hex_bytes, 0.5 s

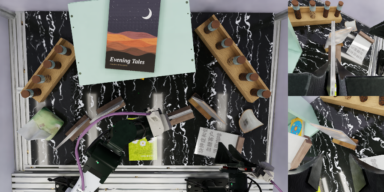R 301 762 -254, 9 43 90, 85 44 -30, 51. L 82 682 -136, 92 32 24, 33 -27 -91, 6. Camera 1006, 1 100 -10, 100 -1 0

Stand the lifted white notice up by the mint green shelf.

650CA780159A3DB46D6694EA6809946BA61CB06FFF
